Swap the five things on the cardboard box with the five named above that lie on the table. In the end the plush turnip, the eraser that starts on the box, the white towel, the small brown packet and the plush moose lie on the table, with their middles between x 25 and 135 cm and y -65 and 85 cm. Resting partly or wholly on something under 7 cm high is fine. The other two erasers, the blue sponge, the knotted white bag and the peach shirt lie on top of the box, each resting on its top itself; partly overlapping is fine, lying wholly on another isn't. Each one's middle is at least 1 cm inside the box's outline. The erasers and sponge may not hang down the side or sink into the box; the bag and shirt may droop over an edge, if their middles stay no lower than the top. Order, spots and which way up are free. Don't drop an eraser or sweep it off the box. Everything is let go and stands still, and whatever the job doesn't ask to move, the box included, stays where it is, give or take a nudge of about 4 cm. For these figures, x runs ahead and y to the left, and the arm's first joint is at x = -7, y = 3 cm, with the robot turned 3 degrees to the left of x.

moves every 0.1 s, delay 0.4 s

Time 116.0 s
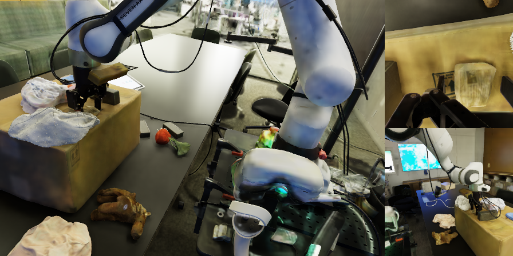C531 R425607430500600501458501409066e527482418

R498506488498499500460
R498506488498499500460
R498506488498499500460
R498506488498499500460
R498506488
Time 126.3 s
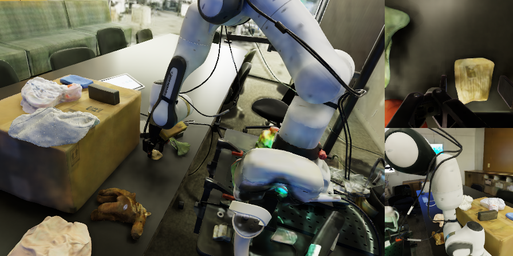C531 R479671468500600499438499422069e523508442

hold
hold
hold
hold
hold
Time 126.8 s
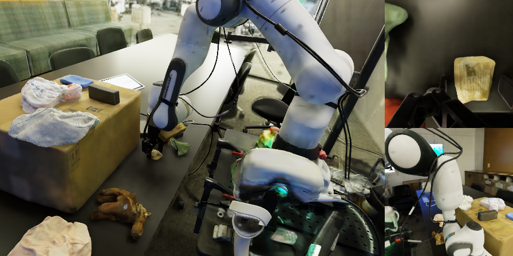C531 R479672468500600501438500421069e522509441

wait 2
R500478499498502500509
R500457499497504500509
R502436506494508499506
R506421510491512498500
R511432521490513498500
R515449529490513498500
R516468533490511498500
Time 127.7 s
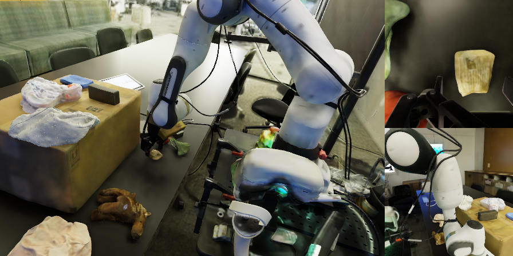C531 R477664470499600500435499424078e526503442

R512484522491508499500
R504492524491507500500
R498494526491507500500
R494495533490507500500
R493498528491506501500
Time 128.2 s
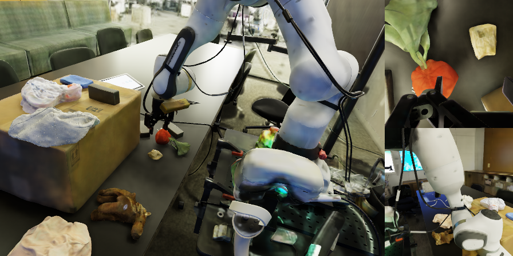C531 R482648485500600493424496435078e536493447

R484502528491506501500
R476506528491507501500
R468508530490508501500
R471508522491506502500
R466513519491507502500
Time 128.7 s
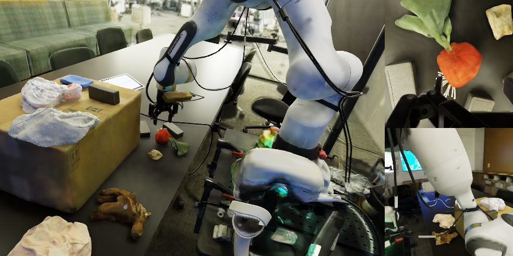C531 R482646497500599489419494442078e539496452

R462517516490508502500
R458519515490509502500
R460517513491509502500
R463517511492508502500
R467516508492507502500
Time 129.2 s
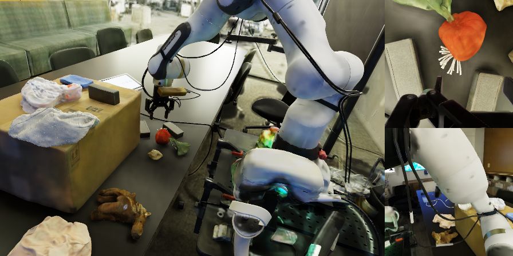C531 R474649508500599483414491449078e538507457

R470513505493505502500
R473511503493505502500
R476508501494504502500
R478506499494504501500
R480505498494503501500
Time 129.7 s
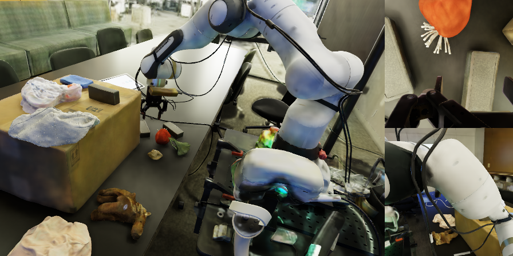C531 R465654514498598478411488457078e535520459

R480504497494503502500
R481504498495503502500
R483504497495503502500
R486502495495502502500
R488500493495501502500
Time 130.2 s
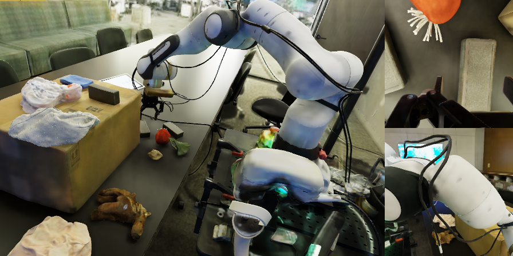C531 R462657516498597477409488460078e534528460

R489499492495501502500
R490498491495501502500
R490497491495501502500
R492498492496500502500
R495499495
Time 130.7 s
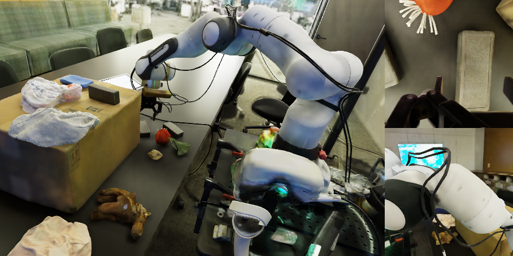C531 R460658517497597476409487461078e533533459

R498500498
hold
hold
hold
hold
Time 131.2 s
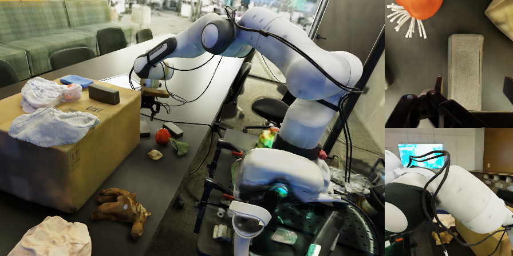C531 R457658515495596472408485463078e533534459

hold
R499512499500501499500
R496525498500502499500
R496533497
R495537496
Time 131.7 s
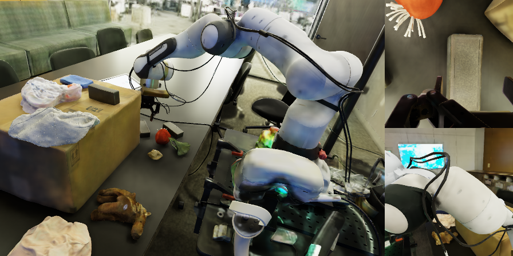C531 R457659515495596472409484462078e533537459

R496531495
R497523496
R496512499
R495505502502502500500
R494501503503502500460
R495500503502502500460
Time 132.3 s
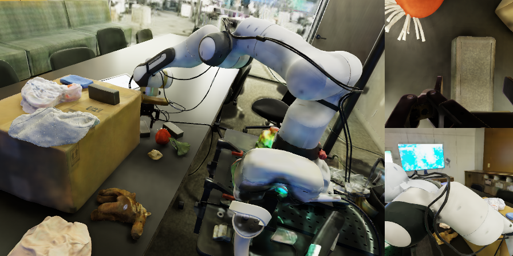C531 R458670512496595471409484462078e533544458

R495501502502502500460
R496501501502502500460
R497502501502502500460
R497502501502501500460
R499502501502501500460
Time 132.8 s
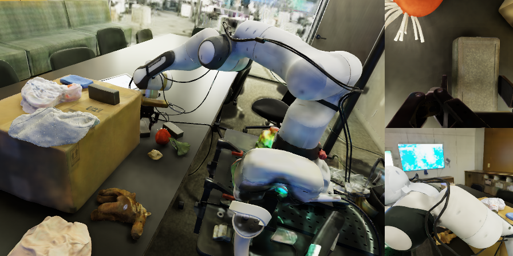C531 R458670513495596471409484463055e533546458

R501502501501501499460
R502502501
R503502501
R503502501
R503502501
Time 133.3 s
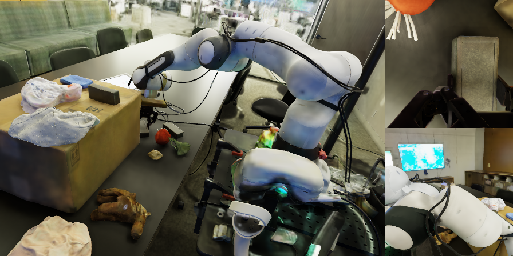C531 R456670513495596472408484464053e532546457

R503494501
R503487501
R503472500
R502457500
R502446497
R503441495
R505453493
R508468491
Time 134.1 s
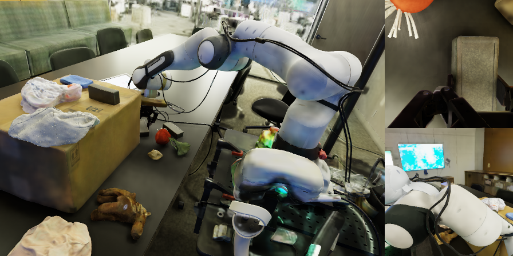C531 R456668514495596474408485464053e532543457

R510482490497499499490
R509489490497499500490
R507491492
R505490493
R503490494
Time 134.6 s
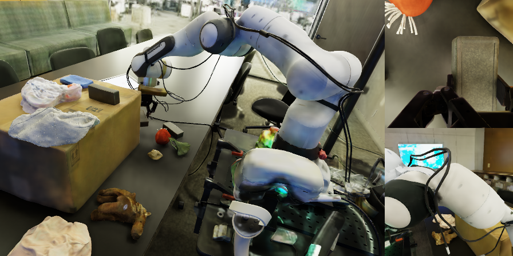C531 R455655515495597475408486464053e532532458

R501492494
R500496494
R499500496
R499502498
R499503500
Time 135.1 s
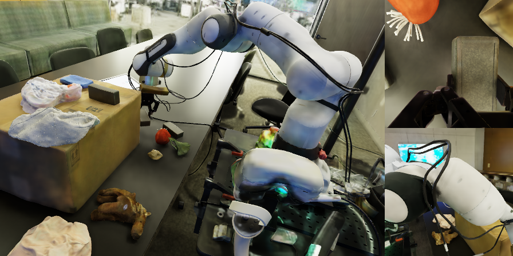C531 R457653514496596474408486464053e532529458

R499502501
R498502502
R498501502
R498501502
R498501502
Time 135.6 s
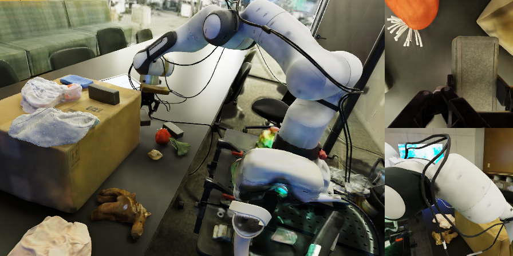C531 R457652512495596472408485463053e533527458

R498501502
R498501502
R498501502
R498481501500495500490
R498462500501489499490
R500440498501483498490
R503423496501479496490
R507414494501476495490
R510413492502475494490
R510417487502475494490
R509421483503475493490
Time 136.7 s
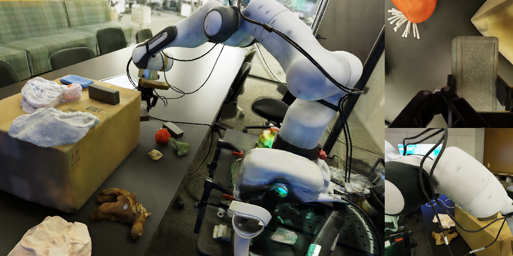C531 R453638514496596473415482450053e533520457

R503428473503475493490
R497433464503475493490
R493452459504477493490
R491468457504480493490
R491481458504482493490
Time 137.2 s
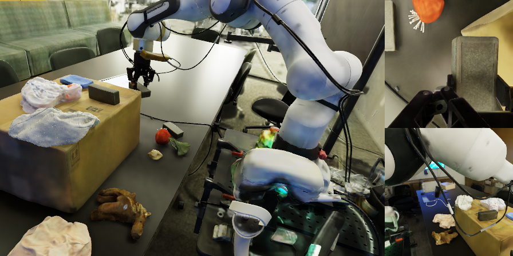C531 R451610511503597474431483430053e533508453

R499491470503487493490
R499496472503487494490
R497499471503487494490
R494500468504486494490
R496499473504488494490
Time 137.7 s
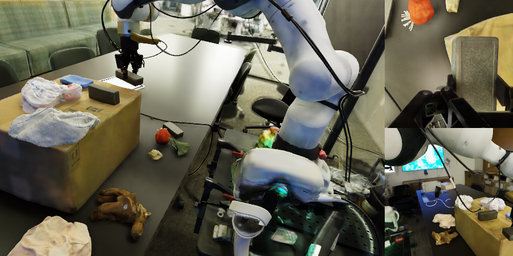C531 R441597495511597478450486414053e530500446

R496504476504491495490
R498507481503494495490
R500510486503496495490
R501511489503497496490
R501510492504498496490
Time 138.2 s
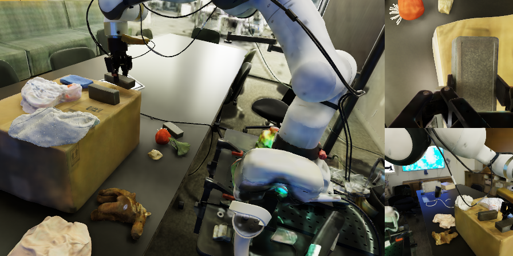C531 R435597484514597480461487409053e527500442

R500508494504499496490
R501506498504499497490
R501507500504500497490
R502508502505500497490
R502510502505500497490
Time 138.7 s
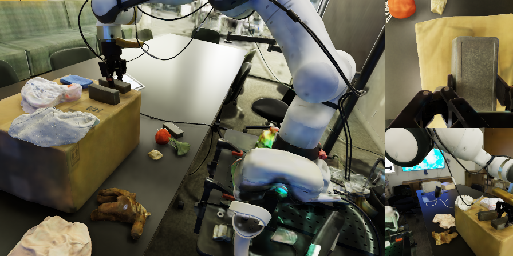C531 R433600478516596479465486408053e525502440

R501512502505500497490
R501510502505501498490
R501508503505501498490
R502505504505501498490
R502503504505501497524
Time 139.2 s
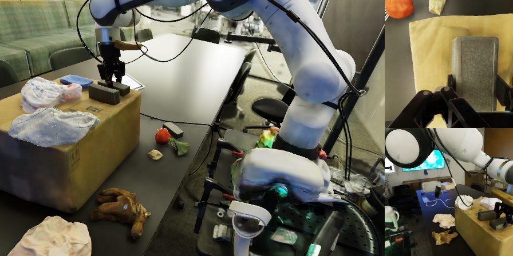C531 R433603477517596479465486407053e524502439

R503502504505501497524
R503502504505501497524
R502502503504501498517
R502502502503500498509
R501502502
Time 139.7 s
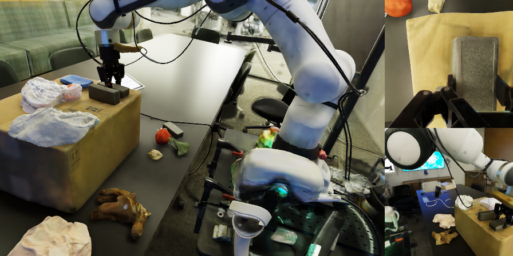C531 R433604477517597481465488407064e524503439

R501501502
hold
hold
hold
hold
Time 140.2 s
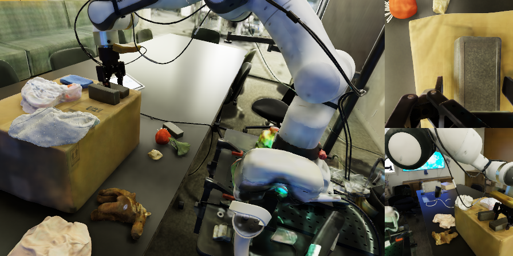C531 R433604477519597483464491407077e523503439

hold
hold
hold
hold
hold
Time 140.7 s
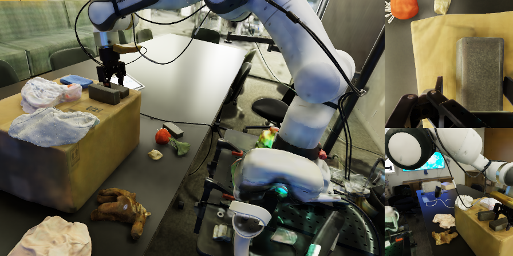C531 R433604478519597484464492407077e523503439

hold
R501480499499497501511
R501460499500495502511
R500439493500489503508
R501424486500484504500
R500437471500483504500
R500457459500483503500
R501478450500484502500
R505493459500487500500
